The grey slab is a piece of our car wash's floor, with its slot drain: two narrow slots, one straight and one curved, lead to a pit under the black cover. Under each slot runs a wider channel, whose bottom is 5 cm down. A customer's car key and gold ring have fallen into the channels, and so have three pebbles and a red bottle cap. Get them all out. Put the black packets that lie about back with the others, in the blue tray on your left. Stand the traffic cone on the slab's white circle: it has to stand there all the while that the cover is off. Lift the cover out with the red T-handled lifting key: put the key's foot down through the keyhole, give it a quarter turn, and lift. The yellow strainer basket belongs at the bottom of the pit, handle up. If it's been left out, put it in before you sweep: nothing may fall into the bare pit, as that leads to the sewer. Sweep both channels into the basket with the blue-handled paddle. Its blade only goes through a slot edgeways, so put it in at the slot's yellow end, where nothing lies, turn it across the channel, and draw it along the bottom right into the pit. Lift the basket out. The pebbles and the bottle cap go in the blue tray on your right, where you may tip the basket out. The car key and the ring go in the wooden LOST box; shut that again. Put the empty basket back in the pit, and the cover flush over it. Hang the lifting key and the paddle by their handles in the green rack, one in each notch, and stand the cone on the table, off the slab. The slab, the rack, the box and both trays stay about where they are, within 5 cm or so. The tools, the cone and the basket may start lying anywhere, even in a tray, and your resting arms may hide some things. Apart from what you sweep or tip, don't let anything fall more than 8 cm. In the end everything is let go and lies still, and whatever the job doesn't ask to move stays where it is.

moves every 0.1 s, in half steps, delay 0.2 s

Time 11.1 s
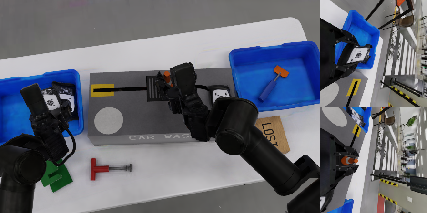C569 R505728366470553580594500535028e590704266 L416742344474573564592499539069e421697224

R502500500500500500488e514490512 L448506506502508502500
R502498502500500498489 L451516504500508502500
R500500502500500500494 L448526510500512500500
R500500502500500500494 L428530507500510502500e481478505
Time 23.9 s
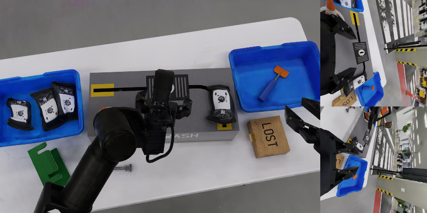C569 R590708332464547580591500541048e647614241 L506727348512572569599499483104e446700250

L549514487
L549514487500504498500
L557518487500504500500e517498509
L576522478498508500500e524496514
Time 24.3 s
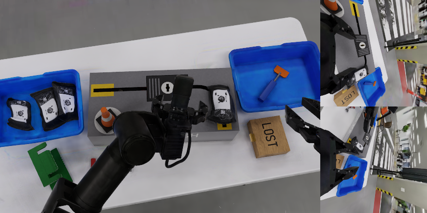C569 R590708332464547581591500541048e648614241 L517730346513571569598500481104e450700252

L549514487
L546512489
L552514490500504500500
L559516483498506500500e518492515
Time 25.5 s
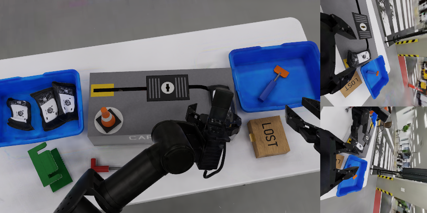C569 R590708332464547581591500541048e648614241 L543737339519572567597499474104e460698257

L513506496500502502500
L515504496
L510500500
L504500499e495492507
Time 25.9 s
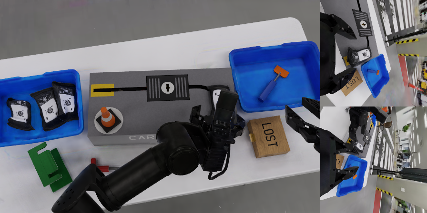C569 R590708332464547581591500541048e648614241 L544738339518572567597500474104e460696259

Le493492507
hold
hold
hold
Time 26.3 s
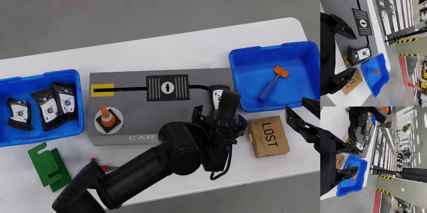C569 R590708332464547581591500541048e648614241 L545738339518572567596500473104e461695260

L508518515500494500500
L514532528502490500500
L515530521500492500500
L510526514
L507522517e505484517
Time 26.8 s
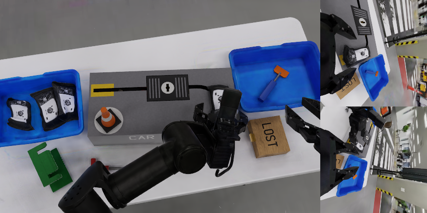C569 R590708332464547581591500541048e648614241 L547741343515571568598500478104e463695260

L503520517e503480519
L501514516502498502500
L500514512
L507510509
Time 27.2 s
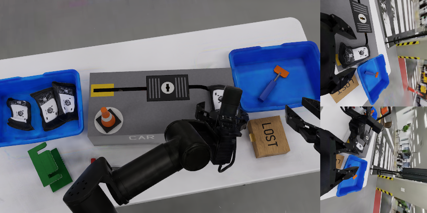C569 R590708332464547581591500541048e648614241 L548746347514572568598500480104e465693263

L502510510e502486514
L504510511e500484516
L500510510
L499506506500500502494
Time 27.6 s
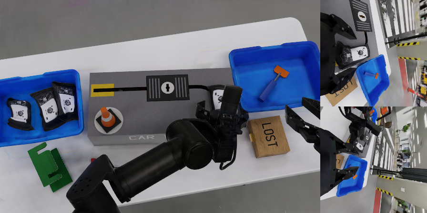C569 R590708332464547581591500541048e648614241 L549748348514572568598500480104e467692264

L504500501500500500494
L502498500500500500488
L502500500500500500488
L502500500500502500488
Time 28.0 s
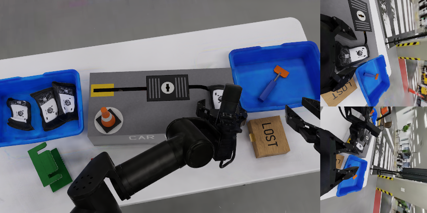C569 R590708332464547581591500541048e648614241 L549749349513572568598501480097e467691265

L502500500500502500488
L500500500500500500488
L498500500500500500488
L500500500500500500488
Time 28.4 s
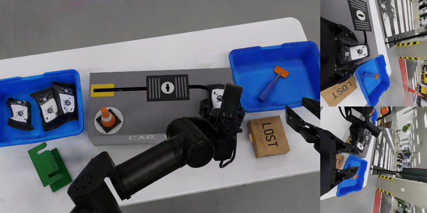C569 R590708332464547581591500541048e648614241 L549749349514572568598501479081e467691265

L500502500500500500488
L500500498500500500488
L500500498500500500488
L500500500500500500494
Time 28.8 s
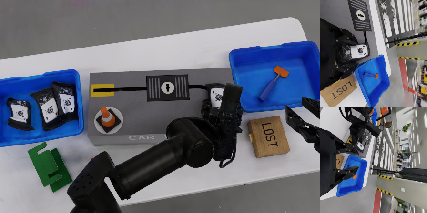C569 R590708332464547581591500541048e648614241 L549749349514572568598501480073e467691265

R501506506501494494500 L496472501500500500494
R502514510500490488500 L493442503500500500494
R501510508499492492500 L496448510502500498504
R497512508498490490500 L478466523
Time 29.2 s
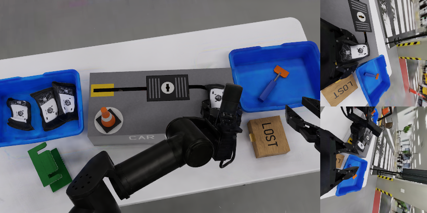C569 R590709333464548580590497543048e647614241 L548746349513572568598501480073e466690265

R500520512497486483500 L452478533
R500518516499484482500 L438468545e453468519
R500510510500490490500 L465476527e469472517
R498512510498490490500 L463482527502502500500
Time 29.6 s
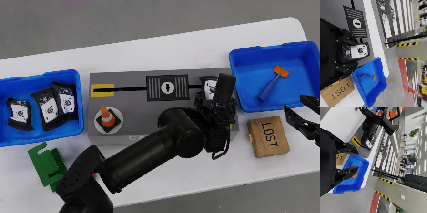C569 R590712335462553576586489551048e647614243 L542740353514572568598501479073e461687268

R500520512497486483500 L453486527
R500518516499484482500 L431482540
R498512510500490490500 L459484526
R498514510500490490500 L459486518
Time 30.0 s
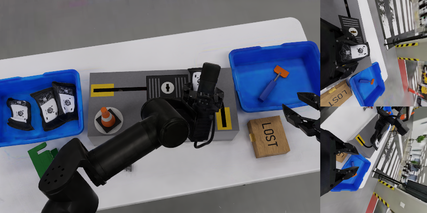C569 R591715337461558571579481558048e647614245 L532737359514572568598501479073e454682270

R500522510497486483500 L445488518500502498500
R501520516497484481500 L423488524
R498510512500488490500 L453488517
R498512512500490490500 L456490509502502500500
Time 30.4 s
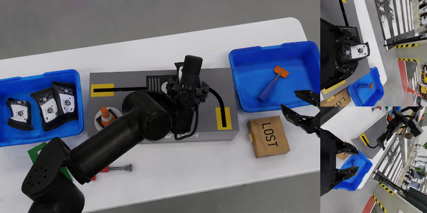C569 R591719340461563567571475566048e647616247 L521736363515572568598500478073e447680269

R500520512499486484500 L446490508
R500518516499484482500 L423492514
R500512510498490490500 L452490511
R500514510498490490500 L452492507500502500500
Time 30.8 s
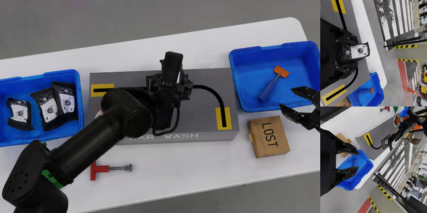C569 R591722342462568563561468572048e647618249 L510735365515572568597500477073e438678267

R502520512499486484500 L443492503
R500520516499484482500 L422492508
R498512510498490490500 L452492507
R498514510498492490500 L455492505502502500500
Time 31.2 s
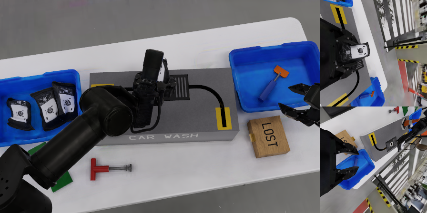C569 R592725345463573558551463578048e647621252 L498735365516572567597500476073e431675264

R502520512499488484500 L443494503
R500520516499484484500 L420496506e464496472
R498514510498490490500 L453494503e479502480
R501516508498490488500 L455494501500502498500
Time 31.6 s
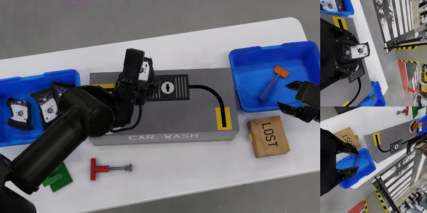C569 R592728347466577553538459583048e645622257 L484734366517572567597501475073e424673260

R502520510497486483500 L445496502
R502522514497484481500 L418496505
R500516510498490488500 L449496504
R501518508498490488500 L448496506
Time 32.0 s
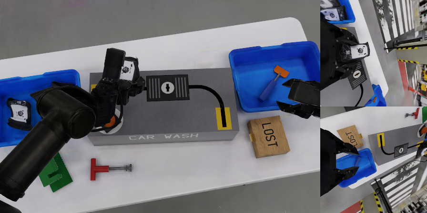C569 R592731350469581550528458586048e642621262 L475734366518572567596500474073e419672256

R502522510499486484500 L441494505502502500500
R500522512497482481500 L418496505
R501516506498488490500 L447498504
R500516510498490490500 L451498504
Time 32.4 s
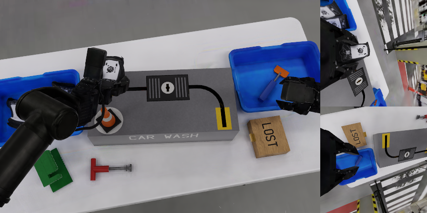C569 R592735352475585545513457589048e636619269 L461734366519572567596500473073e414669253

R502522510497488483500 L441496505500502500500
R500520516499484482500 L418496505
R501516508498488488500 L446496506e490502486
R503518507498490488500 L449498502502502500500e492506487
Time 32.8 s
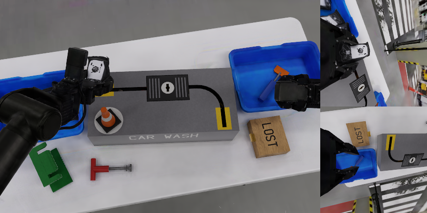C569 R592738355480588542501457590048e631618275 L449734367519572566596500472073e410667249

R502520510499486484500 L441500501
R500522514497484481500 L419502501
R501516508498490488500 L447500502
R501516508498490490500e485510516 L452504499
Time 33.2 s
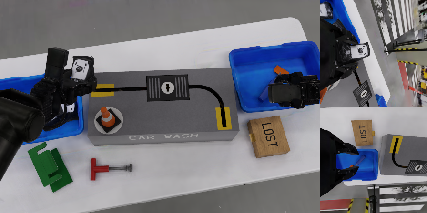C569 R593741357485590540490458590048e626618280 L439734367520572567596500471073e408666247

R504520511496486485500e479512521 L440508495
R501522516499484482500 L420514492500500502500
R498516510500490488500 L448510494
R501516506498490488500 L453516491
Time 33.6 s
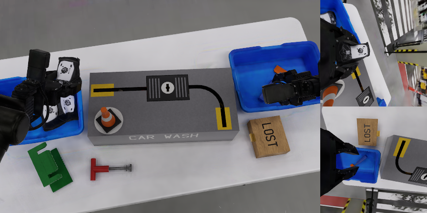C569 R593744359490592537477462590048e621619285 L428736366520572567596500470073e406665244

R504520511497486483500 L448520486
R502522514497484481500 L429532477500500502500
R501516508498490490500 L454522485
R501516508498490490500 L463528480
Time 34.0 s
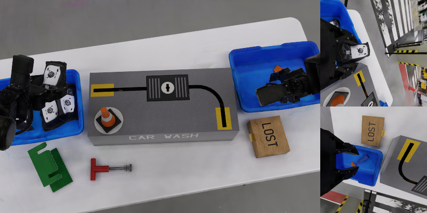C569 R594747362497594535465466587048e614620289 L417739364521572567595501470073e405665242

R502520510499486484500 L462538472
R500524512497484481500 L447552461
R503518507498490488500 L464534474
R502518510498488486500 L471536477498502500500e504522490
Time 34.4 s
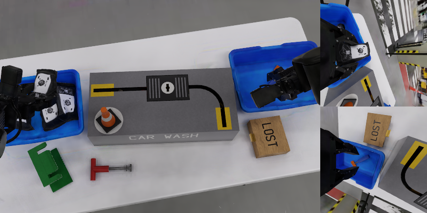C569 R594751364505594534453472584048e607622293 L407747358521571567595501469073e404667239

R504524515497482481500 L469542477e507526491
R502524512497484483500 L468546475
R506528511497484479500 L482542487
R504528515497480477500 L495540495
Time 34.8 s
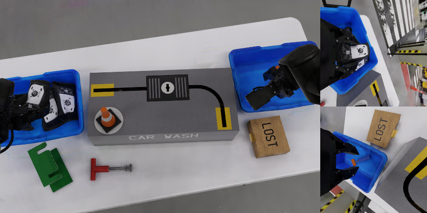C569 R594754367511594533443478579048e601625296 L402754353521572566595501468073e405670237

R502524510497484483500 L499534496
R507520507496490485500 L498528498
R507516507498490488500 L500522500
R501516506500490490500 L502522500
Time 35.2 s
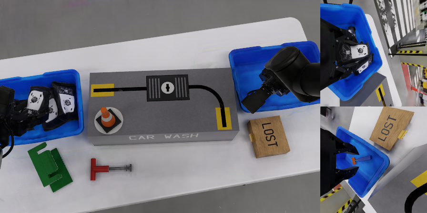C569 R595758370519592533432488572048e594630299 L400761352521572566595501469073e407673238

R505514505499492492500 L502518500
R501512504497492491500 L502516500
R504510503497496493500 L502512500
R501512504499494492500e502518500 L502508500500500500517
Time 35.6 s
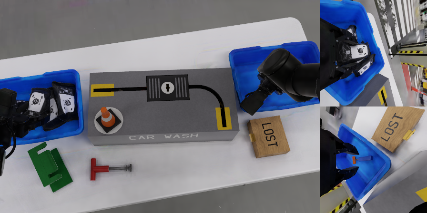C569 R595760372524591534427493568048e591633300 L400764352521572566595501469073e409675239

R503514505500492490500e502522502 L502502500500500500517
R498514502499494496500 L502500500500500500514
R498506502 L502500500500500500506
hold
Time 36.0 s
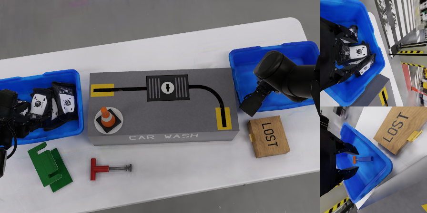C569 R596762373527590535423499564048e590636300 L400766352521572566595501469086e409676240

hold
R498504498
R498504498
hold
hold
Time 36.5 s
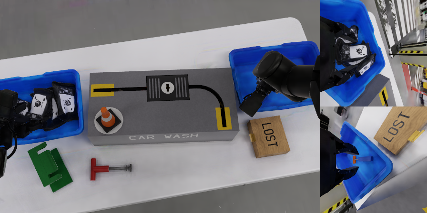C569 R596762373527590535423499564048e590636301 L400766352521572566595501469090e409676240

hold
R511518506 L499470496
R522536512500496498500 L497440493
R523536510 L494442497
R521536509 L512444490497492495460
